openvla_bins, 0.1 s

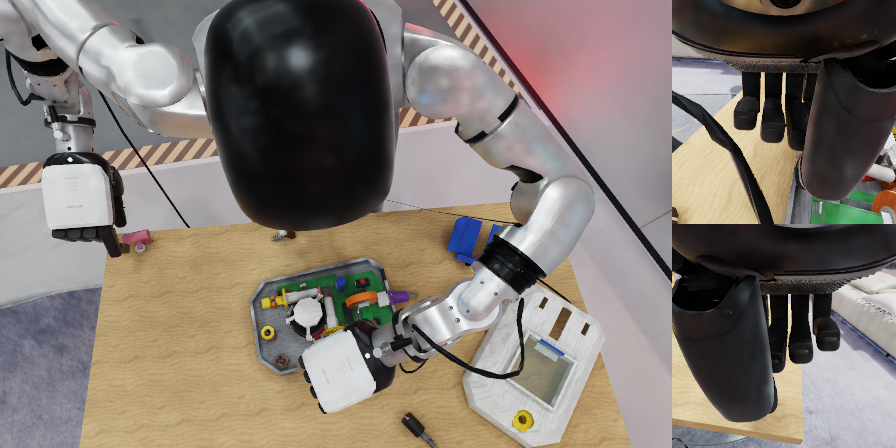R -369 18 704, 0 40 92, 22 90 -39, 33, tips 5 91 209, -10 171 199, -14 78 131, -32 80 122, -51 87 115. L 5 204 641, -1 -10 99, 94 -34 -3, 15, tips -58 -102 196, -69 -160 185, -50 -79 119, -66 -79 108, -83 -84 96. Camera 895, 0 -40 -92

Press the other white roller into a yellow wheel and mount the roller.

128 128 128 128 128 128 97 128 128 128 128 128 128 128 128 128 128 128 128 128 128 128 128 128 128 124 128 127 0 128 128 128 128 128 128 128 128 128 128 128 128 128 128 128
